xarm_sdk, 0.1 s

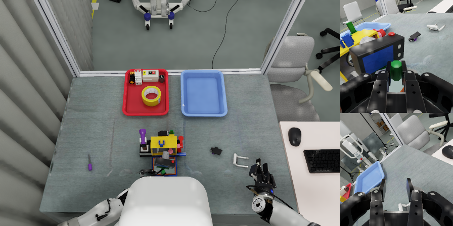R 355 -417 206, 95 -19 -26, -30 -79 -54, 40. L 336 11 128, 66 -69 -30, -75 -62 -23, 18. Camera -14 -23 1292, 49 0 -87, 1 -100 0
right.set_servo_cartesian([355.4, -417.5, 205.6, -115.5, -53.3, -80.2])
right.set_gripper_position(382)
left.set_servo_cartesian([335.8, 10.8, 128.5, -142.9, -67.8, -85.1])
left.set_gripper_position(174)

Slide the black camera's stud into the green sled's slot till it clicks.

right.set_servo_cartesian([335.2, -472.9, 183.4, -111.1, -44.5, -94.6])
right.set_gripper_position(379)
left.set_servo_cartesian([338.5, 7.7, 96.3, -169.5, -74.5, -54.3])
left.set_gripper_position(0)
